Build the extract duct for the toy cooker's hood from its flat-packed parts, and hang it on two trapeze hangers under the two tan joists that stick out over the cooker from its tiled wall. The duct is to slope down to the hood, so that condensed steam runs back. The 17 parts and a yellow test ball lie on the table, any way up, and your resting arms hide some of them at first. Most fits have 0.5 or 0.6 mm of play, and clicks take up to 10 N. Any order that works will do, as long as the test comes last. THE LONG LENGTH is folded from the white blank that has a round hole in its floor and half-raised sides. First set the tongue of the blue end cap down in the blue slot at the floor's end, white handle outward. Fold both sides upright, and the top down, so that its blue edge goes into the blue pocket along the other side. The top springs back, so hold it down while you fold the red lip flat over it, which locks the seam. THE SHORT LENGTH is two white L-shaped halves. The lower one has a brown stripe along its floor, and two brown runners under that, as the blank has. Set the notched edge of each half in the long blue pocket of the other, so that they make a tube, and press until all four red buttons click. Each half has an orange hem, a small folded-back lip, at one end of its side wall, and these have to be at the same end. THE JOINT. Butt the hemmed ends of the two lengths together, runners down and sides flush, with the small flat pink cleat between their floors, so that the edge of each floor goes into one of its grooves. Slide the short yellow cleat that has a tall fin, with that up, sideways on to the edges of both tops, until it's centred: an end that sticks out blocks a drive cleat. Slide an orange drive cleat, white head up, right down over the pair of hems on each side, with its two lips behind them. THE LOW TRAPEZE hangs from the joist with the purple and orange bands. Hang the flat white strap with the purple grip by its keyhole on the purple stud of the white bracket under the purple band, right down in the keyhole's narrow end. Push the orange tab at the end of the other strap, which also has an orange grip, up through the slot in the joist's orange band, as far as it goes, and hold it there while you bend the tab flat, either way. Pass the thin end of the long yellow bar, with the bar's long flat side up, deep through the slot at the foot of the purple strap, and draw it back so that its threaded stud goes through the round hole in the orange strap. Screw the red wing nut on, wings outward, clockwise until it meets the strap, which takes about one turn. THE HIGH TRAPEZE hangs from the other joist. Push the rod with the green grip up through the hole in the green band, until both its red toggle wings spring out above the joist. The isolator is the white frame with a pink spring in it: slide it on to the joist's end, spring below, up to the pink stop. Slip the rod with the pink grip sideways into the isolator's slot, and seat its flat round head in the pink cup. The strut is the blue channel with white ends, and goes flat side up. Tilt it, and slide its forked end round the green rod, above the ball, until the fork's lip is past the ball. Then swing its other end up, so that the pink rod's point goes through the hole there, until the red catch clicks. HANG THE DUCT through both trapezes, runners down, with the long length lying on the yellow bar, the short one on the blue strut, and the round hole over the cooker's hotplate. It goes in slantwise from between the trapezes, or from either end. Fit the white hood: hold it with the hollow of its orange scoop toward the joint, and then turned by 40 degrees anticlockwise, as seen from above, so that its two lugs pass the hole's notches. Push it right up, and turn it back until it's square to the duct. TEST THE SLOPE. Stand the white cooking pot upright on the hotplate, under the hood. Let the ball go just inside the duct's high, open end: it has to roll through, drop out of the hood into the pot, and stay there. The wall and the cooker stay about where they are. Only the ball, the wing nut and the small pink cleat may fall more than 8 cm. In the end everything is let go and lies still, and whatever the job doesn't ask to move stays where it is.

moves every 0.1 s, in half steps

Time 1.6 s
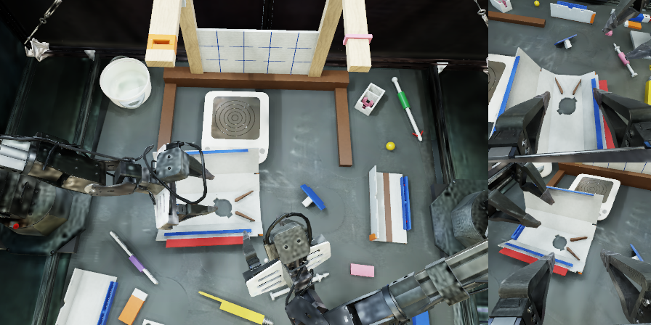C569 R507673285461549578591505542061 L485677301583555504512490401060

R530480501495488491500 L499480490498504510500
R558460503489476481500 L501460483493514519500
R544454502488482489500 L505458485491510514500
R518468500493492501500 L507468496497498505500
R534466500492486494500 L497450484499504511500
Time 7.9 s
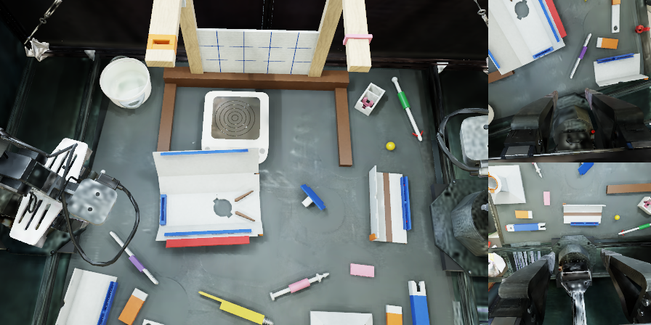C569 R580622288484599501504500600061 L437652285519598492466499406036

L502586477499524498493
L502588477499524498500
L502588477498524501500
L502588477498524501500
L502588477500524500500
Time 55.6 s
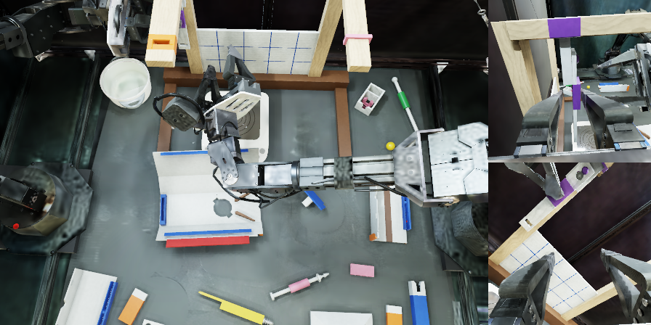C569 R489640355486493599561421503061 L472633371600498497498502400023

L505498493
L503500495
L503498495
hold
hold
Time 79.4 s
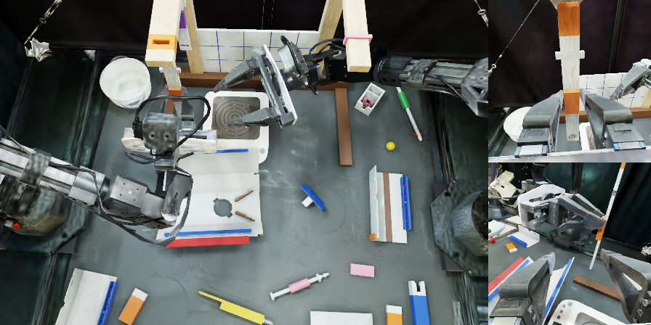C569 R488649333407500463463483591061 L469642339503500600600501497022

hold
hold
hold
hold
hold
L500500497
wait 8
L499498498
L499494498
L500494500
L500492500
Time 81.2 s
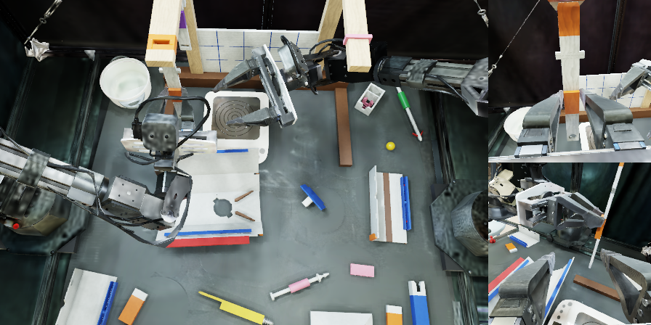C569 R488649333407500463463483591061 L469641339503500600600501497022

L500494500
L500492500
L500490500
L500492500
L502492499
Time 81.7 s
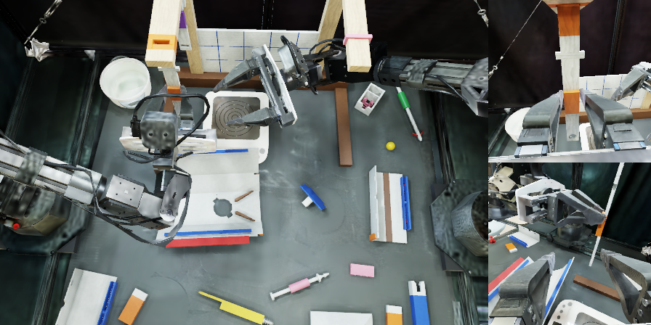C569 R488649333407500463463483591061 L469640339503500600600501497022

L502492499
L502490499
L501490502
L500490500
L501490502
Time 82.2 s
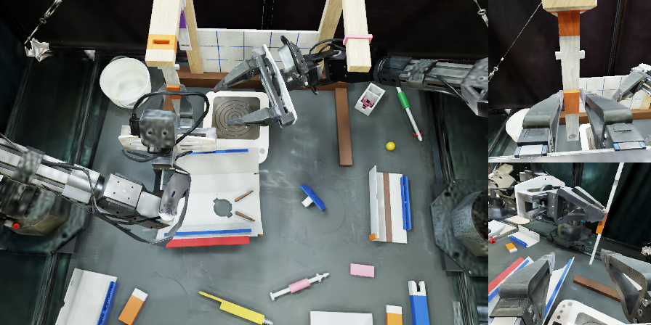C569 R488649333407500463463483591061 L469638339503500600600501497022

L502492499
L502496499
hold
hold
L500492500499500498490
L502486499
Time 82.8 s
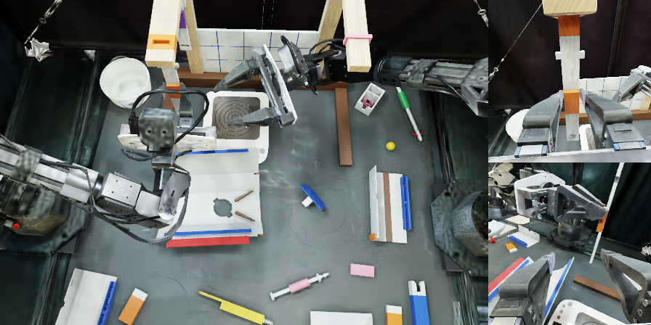C569 R488649333407500463463483591061 L469637339503501600600500497022

L502484499
L503484500500500497490
L503484503
L501484504503500497490
L500482503
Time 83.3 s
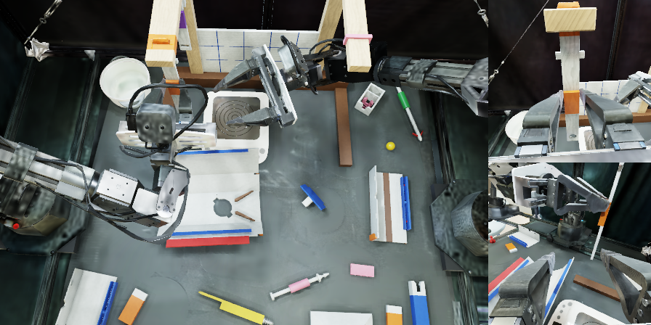C569 R488649333407500463463483591061 L469634339503501600600499497022

L500482503504502502490
L498480501
L499480498500500503490
L500482497497500500490
L502484499
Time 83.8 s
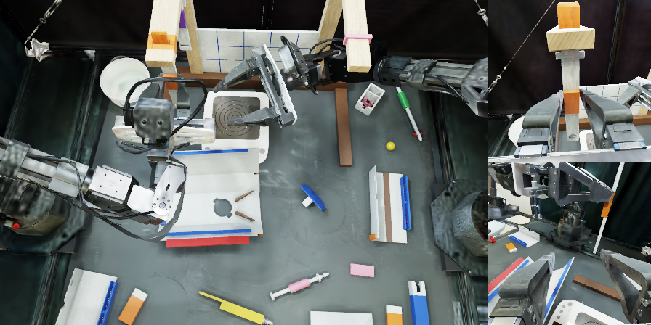C569 R488649333407500463463483591061 L469630339503500600600501497022

L503486500497500497490
L503486500499500496490
L503490500
L503496503503500497490
L500498503
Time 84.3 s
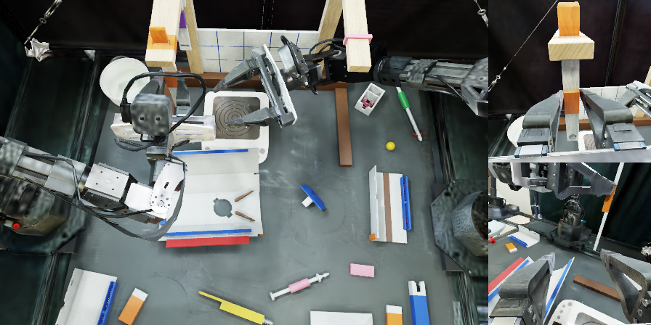C569 R488649333407500463463483591061 L469629339503501600600499497022

L500496500503500500490
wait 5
R498498483490498495487
R500496466479494491487
R500494445468490485481
R501494431464488481487
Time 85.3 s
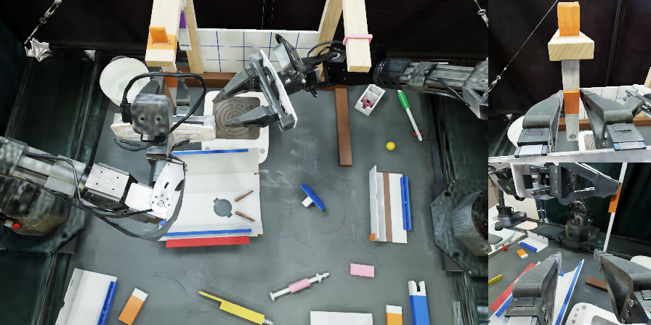C569 R487648328409500460460498591040 L469629339503501600600499497022

R502496424463486479481
R505498427465486478487
R507498425466486476480
R509498426468486475486
R512500423468486472482
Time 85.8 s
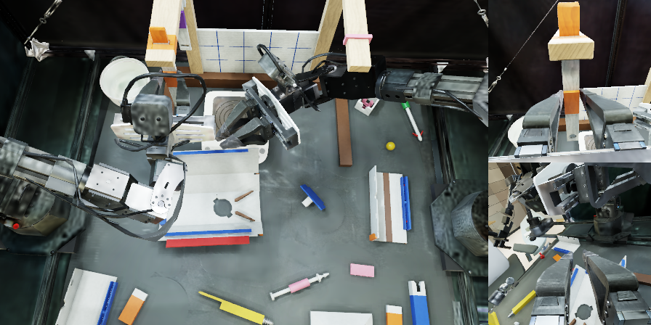C569 R488646313414503450453531583007 L469629339503500600600500497022

R513502420469486471489
R516504417472484468500
R520506416474484467500
R523506417477484467500
R527506418481484466500
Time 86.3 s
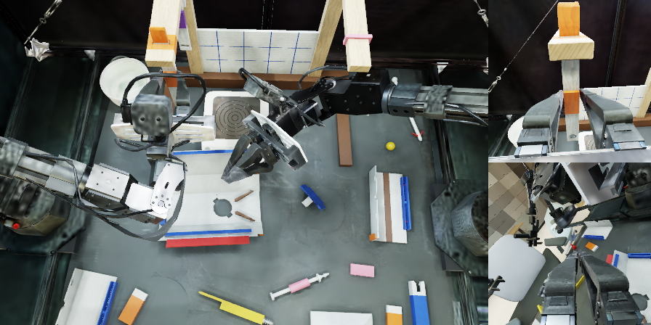C569 R491645296422510439455559567000 L469629339503500600600500497022

R530510418484484463500
R531512420487486464500
R535516422491486463500
R539518423496486461500
R545520429503486460500
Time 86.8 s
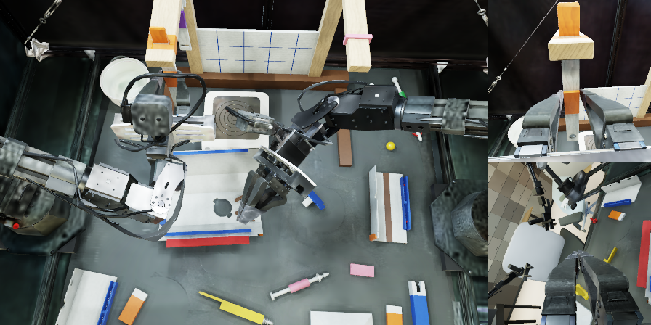C569 R498646279434525429469576556000 L469629339503500600600500497022

R546524434508486461500
R546528447518488463500
R546526455525490465500
R540522476533494471500
R533516490540496479500
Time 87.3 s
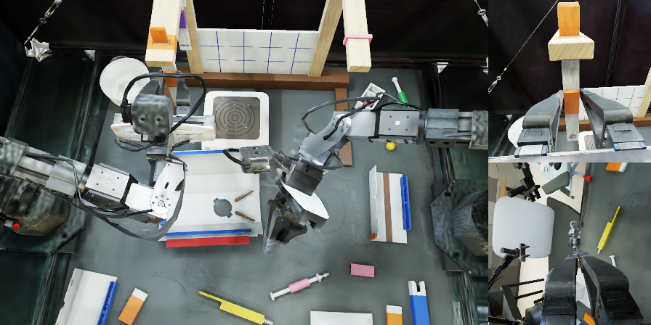C569 R508651268451553431487574566000 L469629339503500600600500497022

R523510509545498488500
R514504519546500492500
R508498533547502496500
R501492541548504501500
R495484549548504506500
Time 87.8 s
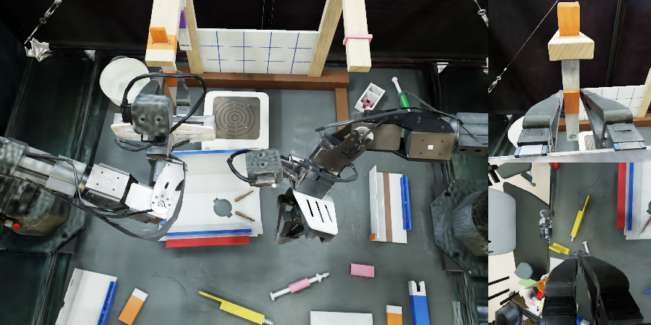C569 R512652274454576453493549587000 L469629339503500600600500497022

R488476553547504512500
R486468557546506513500
R482460558546506513500
R479452561546506516500
R479448561545506519500
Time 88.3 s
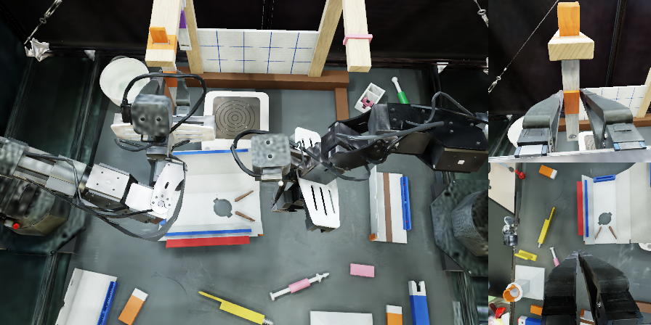C569 R510644287447583483494517598000 L469629339503500600600500497022

R479440564544506520500
R477434562542506521500
R479426561542506521500
R477420559544506523500
R479416558542506524500
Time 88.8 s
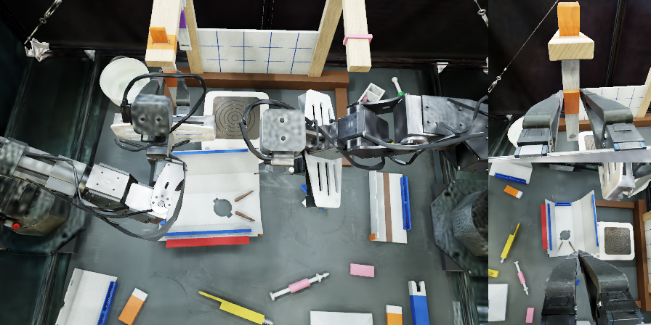C569 R507630300436576511499484599000 L469629339503500600600500497022

R480410557542506524500
R482406555542506524500
R483402554542506524500
R469418553531508521500
R455436558520510517500
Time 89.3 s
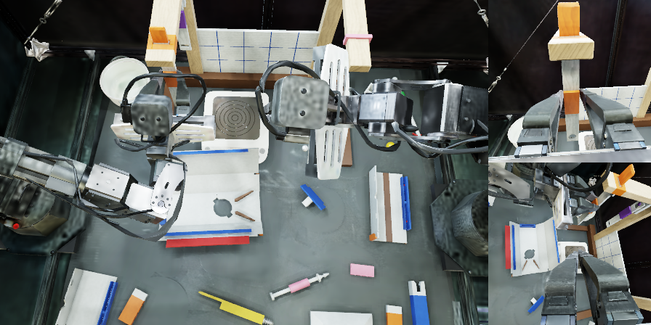C569 R504611311426559533508459591000 L469629339503500600600500497022

R452460552513508512500
R446478560508510509500
R438486562505510509500
R432488568504512510500
R451494548502508506500
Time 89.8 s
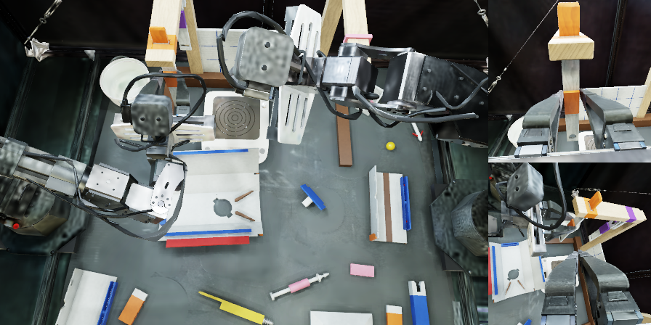C569 R494605323425553540517457589000 L469629339503500600600500497022

R450494546502508506500
R440490550504510507500
R434492558504512507500
R454496545502508506500
R458498531503506503500
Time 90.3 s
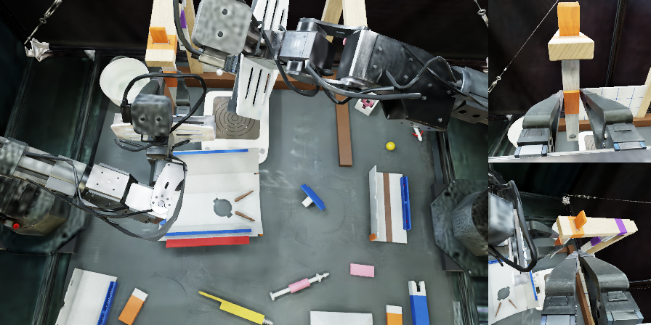C569 R484603331426549545524457587000 L469629339503500600600500497022

R454498524
R452502518
R458502515
R471500515
R475504514
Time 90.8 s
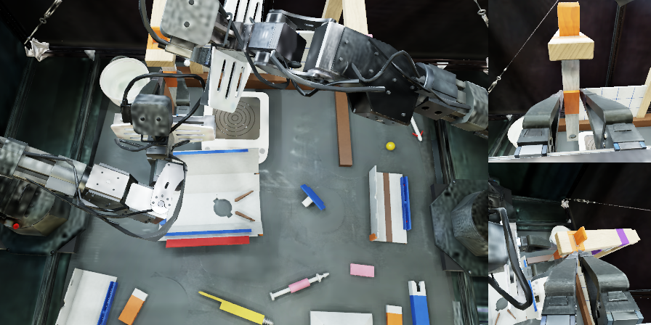C569 R476602333426549546525457587000 L469629339503500600600500497022

R475502511
R474504510
R475506508
R477502507
R476502505
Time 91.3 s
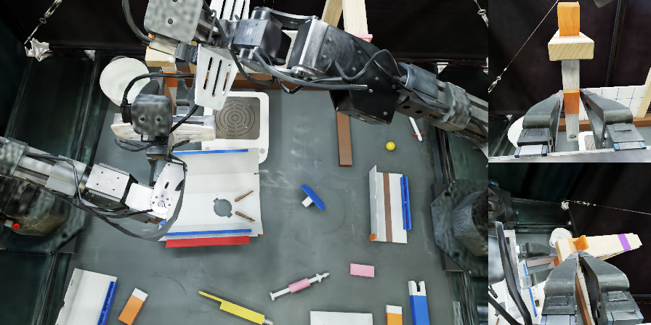C569 R473602334426549546525457587000 L469629339503500600600500497022

R481504506
R487504503
R490502504
R491500505
R491504505
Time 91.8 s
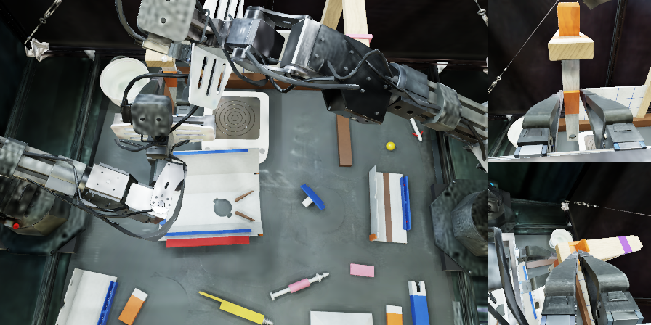C569 R471603334426549546525457587000 L469629339503500600600500497022

R494500502
R497500503
hold
hold
hold
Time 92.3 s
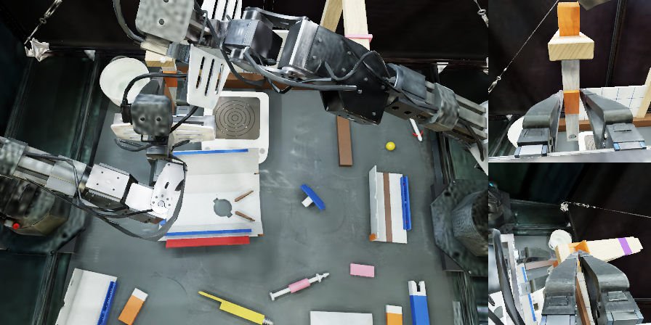C569 R471603335426549546525456586000 L469629339503500600600500497022

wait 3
R494504502
R491508508
R492504515
R496500520
R501496523
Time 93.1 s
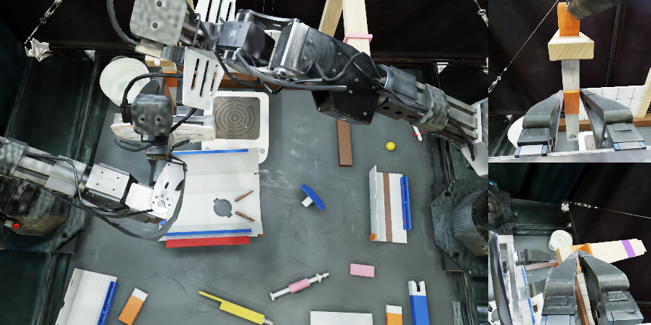C569 R469604336426549546524456586000 L469628339503500600600500497022

R505496527
R505494527
R505494527
R504496520
R507498526
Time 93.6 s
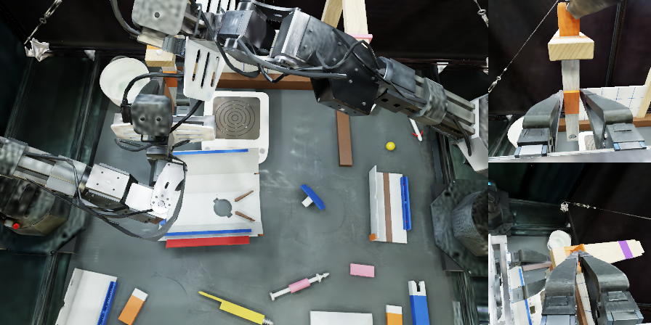C569 R469604338425549545524456587000 L469628339503500600600500497022

R506496532
R505496530
R506500532
R506502532
R505504530
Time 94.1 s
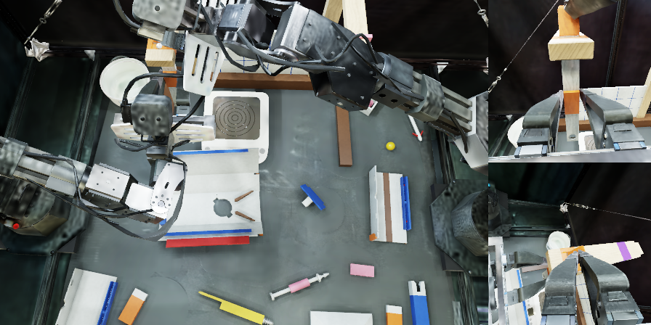C569 R469604340425549545524456587000 L469628339503500600600500497022

R507502526
R507500523
R507500520
R507500520
R507500520
R507498518
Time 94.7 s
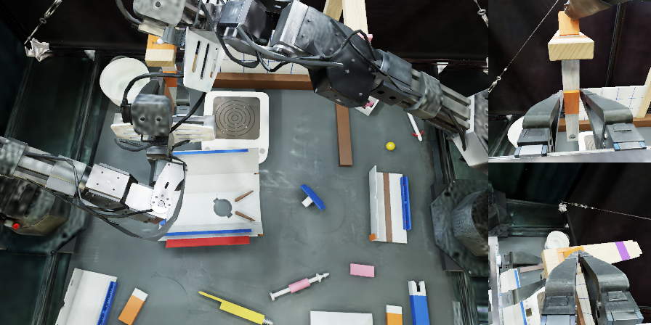C569 R469604342425549545524456587000 L469628339503500600600500497022

R506500513
R504498507
R501500504
hold
hold
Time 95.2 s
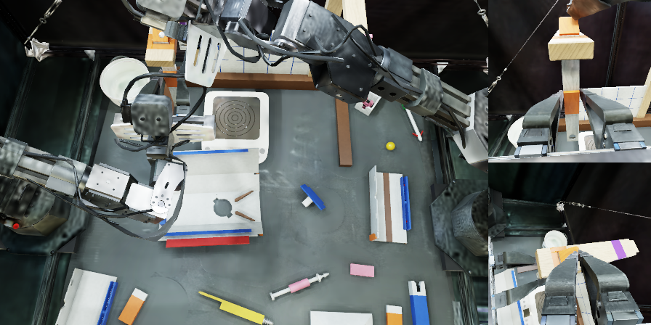C569 R470604344426549546525456586000 L469628339503500600600500497022

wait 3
R499502496
R499502496
hold
hold
R500502503
R500506506
R501508507
R501514510
R502514509
R501514507
R503512503
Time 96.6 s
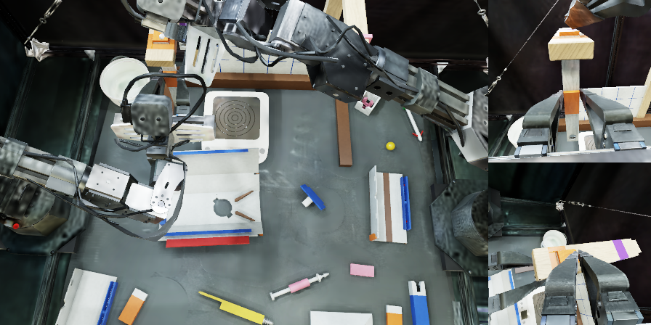C569 R469607345426548547525456586000 L469628339503500600600500497022

R504514499
R503510497
R503510497
R503510497
R504512499
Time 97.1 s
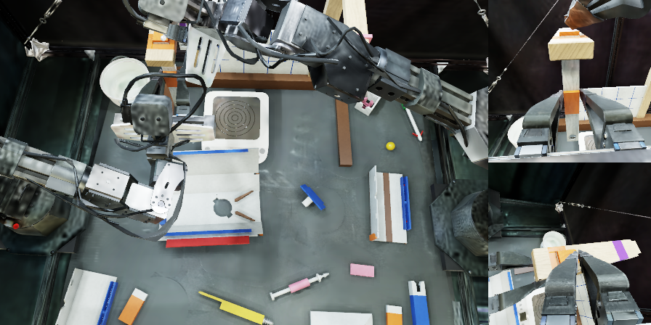C569 R469607345425547547525455586000 L469628339503500600600500497022

R504510499
R503510500
R503508497
R504510499
R503510497
R503506497
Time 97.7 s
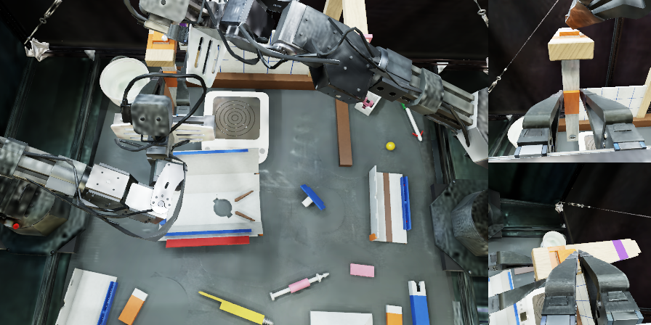C569 R469607345425547547525455586000 L469628339503500600600500497022

R502508499
R503506500
R502508499
R502510499
R505498496
R509484495
R509478492
R508470493501500502500
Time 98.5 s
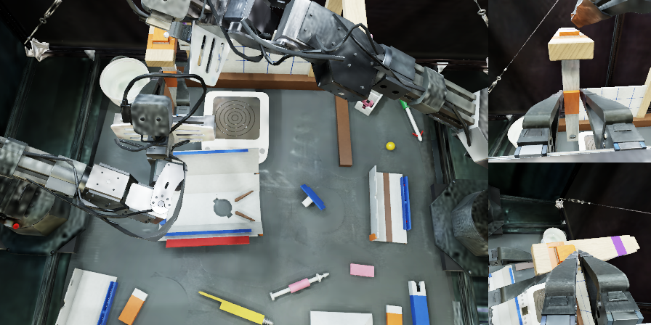C569 R471606345427550547525456586000 L469628339503500600600500497022

R503460492
R503458492
R501466492
R498480491
R494488490
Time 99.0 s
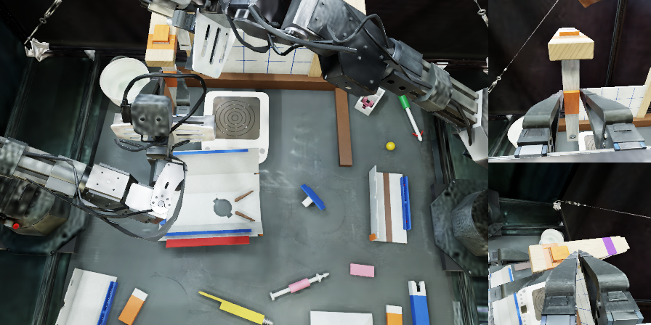C569 R473601345427549548526456586000 L469628339503500600600500497022

R493490492
R493490492
R493490492
R493492492
R495498494
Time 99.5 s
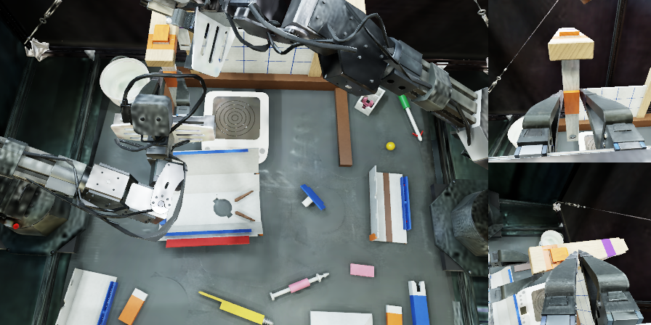C569 R472600345426548548526456586000 L469628339503500600600500497022

R498498494
R498496494
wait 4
L500506500
L498512501
L498512501
L500512500
L498512501
L500512500
L500512500
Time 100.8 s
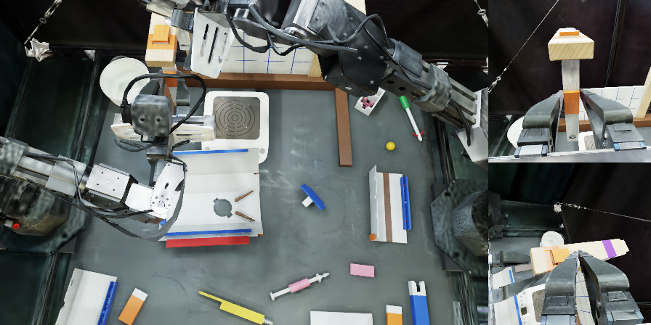C569 R472600344426548547526456586000 L469629339503500600600499497022

L498512501
L500512500
L500512500
L499508498
L498510501
